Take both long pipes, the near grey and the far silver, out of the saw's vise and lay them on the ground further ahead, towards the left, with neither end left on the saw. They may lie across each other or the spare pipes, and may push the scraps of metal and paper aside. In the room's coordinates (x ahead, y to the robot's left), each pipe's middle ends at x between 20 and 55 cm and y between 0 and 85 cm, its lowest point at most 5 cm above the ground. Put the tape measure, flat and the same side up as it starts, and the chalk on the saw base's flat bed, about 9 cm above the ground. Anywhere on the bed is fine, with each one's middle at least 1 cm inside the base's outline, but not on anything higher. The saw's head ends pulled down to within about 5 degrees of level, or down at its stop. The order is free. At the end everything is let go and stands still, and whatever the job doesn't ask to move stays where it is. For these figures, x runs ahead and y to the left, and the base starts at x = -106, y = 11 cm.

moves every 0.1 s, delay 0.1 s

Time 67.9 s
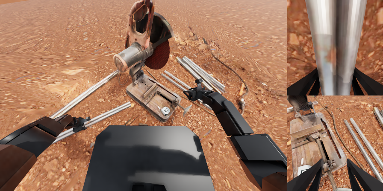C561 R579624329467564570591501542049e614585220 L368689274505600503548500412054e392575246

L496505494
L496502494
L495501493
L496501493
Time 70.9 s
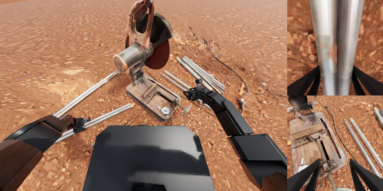C561 R579624329467564570591501542067e614585220 L366690273503600502548500412069e394576250

L511508495499501498516
L516510495
L513509494e504506498
L512507497
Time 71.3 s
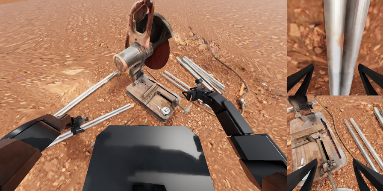C561 R579624329467564570591501542074e614585220 L364689273501600501547500412095e393575250

L510504502502498498500
R493489504501499501500 L504488496
R486478509503498502500 L502472497e464480453
R479465514507496504500 L501451507507502497500e457468442
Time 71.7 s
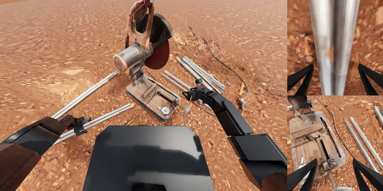C561 R578622329466564569590501543074e614585221 L370688270505600499551497414095e389573240

R475459518508495505500 L506441512511502495500
R474460516507496505500 L526447514516500490500
R472461515507496506500 L534455510516500489500
R470462514507495506500 L534458510516499489500
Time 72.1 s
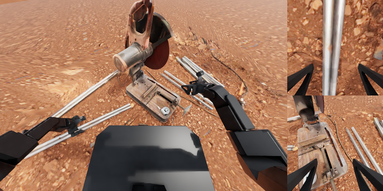C561 R572610334461557572588502547074e613586225 L376671271516598513555502416095e378564222

R472462515507495506500 L529456510516498490500
R473461515507495506500 L526454509516498491500
R472462514507495505500 L528455508515498491500
R471462514507495505500 L531453512514498489500
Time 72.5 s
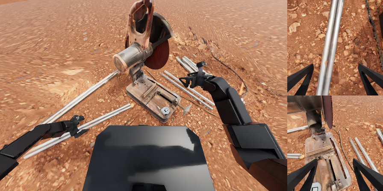C561 R564596340453549574586504551074e611587232 L391657272532589534562508422095e375557207

R471462513507495506500 L532450516513497488500
R472462513507495506500 L529446522511497488500
R473463513506495505500 L529445524509497487500
R473462514506495505500 L525445529506498488500
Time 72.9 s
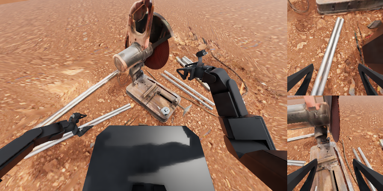C561 R555583345447540575582505556074e608587240 L406640277546574549571502430095e375553198

R472461513507495506500 L524447531503499488500
R472462513507495506500 L520448536501499489500
R472463512506495505500 L518446542500499489500
R474463513506495505500 L516446546499501489500
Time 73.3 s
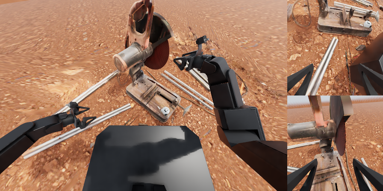C561 R547568351440530574579505561074e604586250 L417622287559562552575482436095e374552200

R474464513506495506500 L516450544496502489500
R475466514505496506500 L513454544494501489500
R475468515504496505500 L510455544494500490500
R475468515505495505500 L507457544494499490500
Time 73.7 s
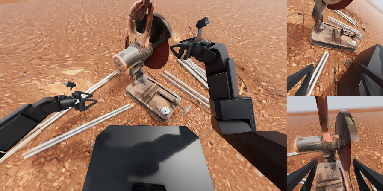C561 R538554356434520573575505566074e599584261 L426602303573551546567457440095e372551213

R476467515505495505500 L507458544494499490500
R476468515504496506500 L507458545494498489500
R475468514504496506500 L510456546494497488500
R476471513504496505500 L512461541495498488500
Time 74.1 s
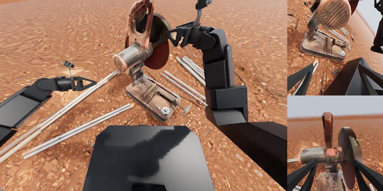C561 R530540361430510570571504570074e594580271 L431585319581541541558436449095e372552227

R479474513504496504500 L511463537496498489500
R482481512502497503500 L507469533496497491500
R483486511501498503500 L506471530497498492500e512512523
R483491510501498502500 L506472528497498492500e513512523
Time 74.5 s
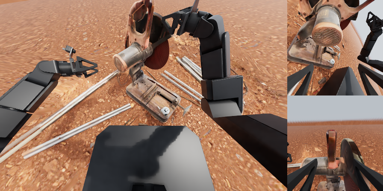C561 R523530365427503568568503573074e589576279 L437573332587530539546422458095e376556238

R483493511501498502500 L506469530498497491500
R484494511 L504465530499496492500
R484495511 L505466530498496492500
R484497509500498501500 L508470528497497491500e519513525
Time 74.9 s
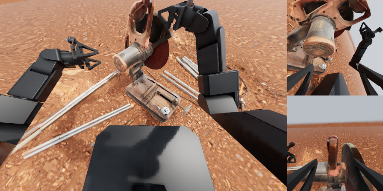C561 R519527369426501567567503574074e585574283 L441563342589521540535413466095e381560247

R485497510 L509471529496497491500e522516526
R487500510 L510468530496495489500
R486500509 L508466529496495490500
R485500509 L508467528496495491500
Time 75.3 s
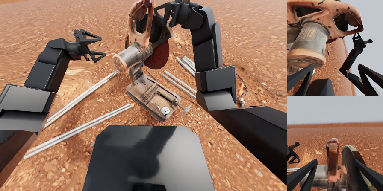C561 R515526372425500566566503575074e583571286 L448554351591512540523405478095e389564257

R483501510 L511471528495495490500e529512528
R483500511 L515473527493495490500e535516529
R483500510 L517470527493495487500
R483501511 L515471526493495489500
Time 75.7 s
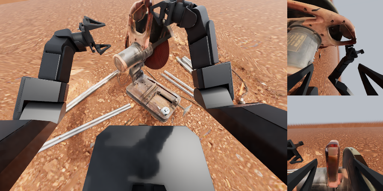C561 R511526375425500566566503575074e579570288 L455547361590505544510401492095e399568267

R483500511 L513473527492493490500e534506527
R483501511 L519479525490494489500e542510526
R483500510 L525477523490495486500
R487501506 L522481523489494489500
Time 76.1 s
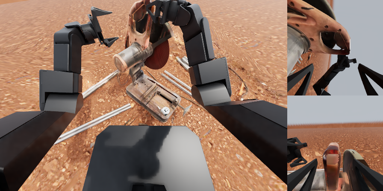C561 R507525379425499566566503575074e576567291 L465541370587500550495401509095e412571277

R491501503 L518481523490493489500e543503522
R494501501 L521482522490493488500e550504522
R495500501 L526481522489493486500
R495500500 L524484522491495490500
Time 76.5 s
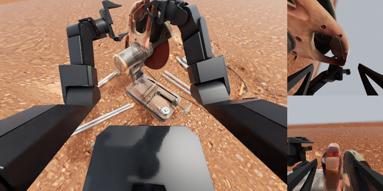C561 R505526381425500566566504575074e575566292 L477537378582498557479406526095e428572285

R495499500 L519484524494495492500
R495499500 L517489523496496495500e531489516
R497500500 L516493520498498497500e525489513
L512494517499499497500
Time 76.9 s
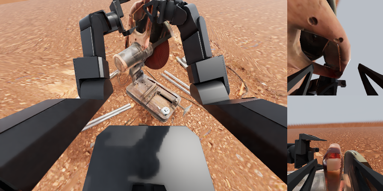C561 R504526381425500566566504575074e575566292 L489533386580496561470411533095e442569291

L502496512
L501497511
L503497511
L505495511
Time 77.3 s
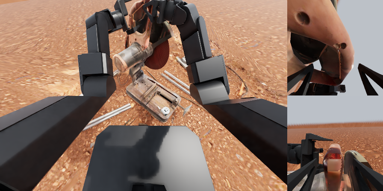C561 R504526381425500566566504575074e575566292 L492533390579495561468411534095e445567293

L503494510
L502496509
L503497508
L504497508
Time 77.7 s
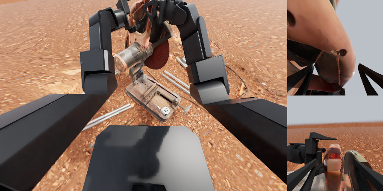C561 R504526381425500566566504575074e575566292 L494533392579494561468411534095e447565295

L504496508
L500496507
L498497505
L497497504
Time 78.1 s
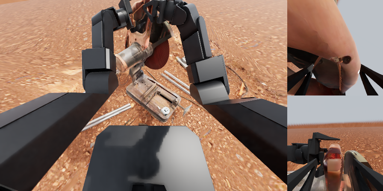C561 R504526381425500566566504575074e575566292 L496532393579494561468412534095e448564296

L497496503
L497496503
L497495502
L498498502
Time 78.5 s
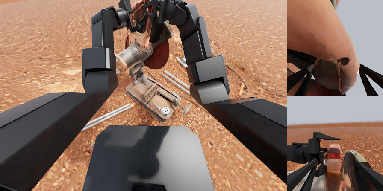C561 R504526381425500566566504575074e575566292 L496532394579495561469411533095e448563296

L498499501
hold
hold
hold
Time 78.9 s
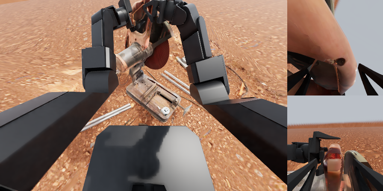C561 R504526381425500566566504575074e575566292 L495532394579495562468411533095e448563296

hold
hold
R500500500500500500460 L500500500500500500460
R500499500500500500460 L500500500500500500460
R500500500500500500460 L500500500500500500460
